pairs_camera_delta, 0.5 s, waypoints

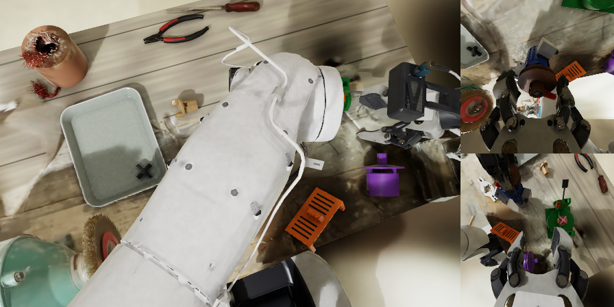R 222 -59 538, -74 3 68, 16 -96 22, 55. L 44 5 566, -4 22 98, 100 -2 5, 77. Camera 703, 4 -21 -98

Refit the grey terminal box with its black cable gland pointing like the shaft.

R: position x=-1 y=+0 z=+0 grip=+1 | L: position x=+9 y=-3 z=-10 rotation rx=-0.6 ry=+2.3 rz=+9.3 grip=-40
